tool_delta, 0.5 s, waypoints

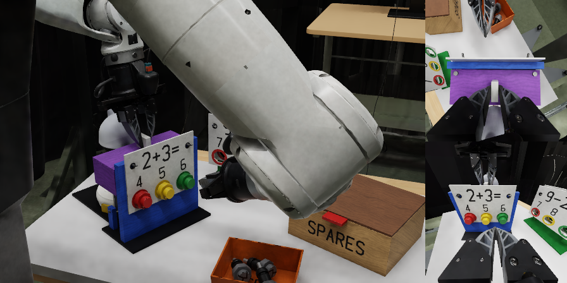R -12 483 863, -62 42 66, 73 0 68, 0. L -139 434 955, 17 97 -19, -74 0 -68, 12. Camera 611, 0 42 91, 100 0 0

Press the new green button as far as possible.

R500500501500500500500 L500500502499500501524
